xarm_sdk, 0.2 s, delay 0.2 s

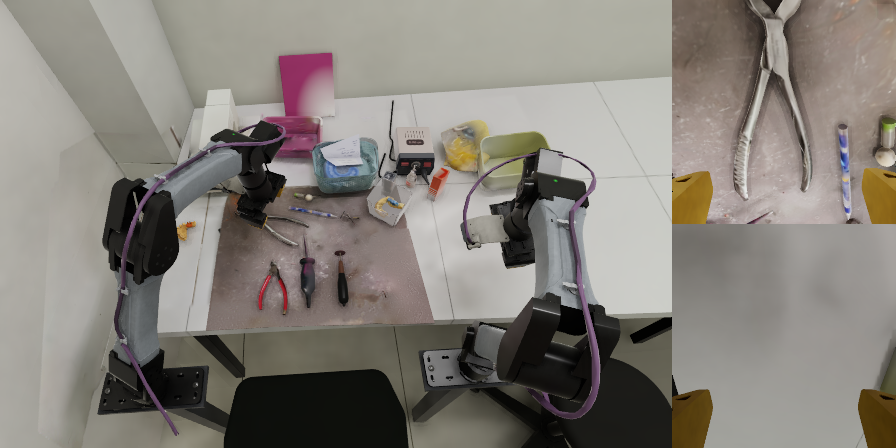R 213 -406 161, 23 -8 -97, 97 5 23, 72. L 387 94 81, 12 -8 -99, 88 -45 14, 72. Camera -184 -47 891, 53 -2 -85, -6 -100 -2
right.set_servo_cartesian([213.1, -406.0, 161.1, 166.8, 5.3, 91.9])
right.set_gripper_position(656)
left.set_servo_cartesian([386.7, 93.5, 80.6, 171.9, 0.8, 63.0])
left.set_gripper_position(660)

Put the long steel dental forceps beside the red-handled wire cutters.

right.set_servo_cartesian([213.1, -405.8, 161.0, 166.8, 5.3, 91.9])
right.set_gripper_position(662)
left.set_servo_cartesian([383.6, 92.3, 45.3, 176.4, 0.2, 60.0])
left.set_gripper_position(659)
